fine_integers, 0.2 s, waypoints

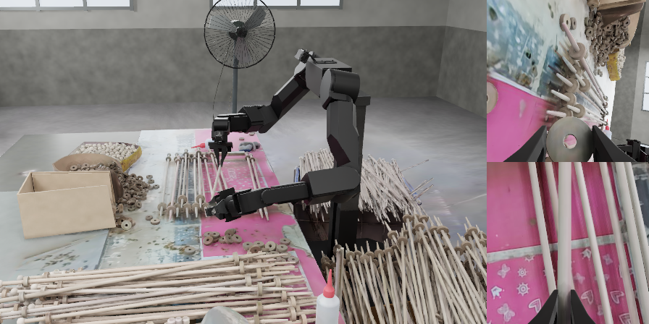R 419 -68 101, 7 52 -85, 99 -13 -1, 9. L 466 375 111, 62 -67 -41, 22 -35 91, 33. Camera 508 1850 811, -9 -93 -34, -100 10 0
41877,-6755,10120,-20439,-17828,-5783,898,46551,37474,11119,19149,6721,5309,3337

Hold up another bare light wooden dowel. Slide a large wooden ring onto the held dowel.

45251,-5841,11624,-20629,-17674,-6198,0,49059,38308,10837,17805,7150,4458,0
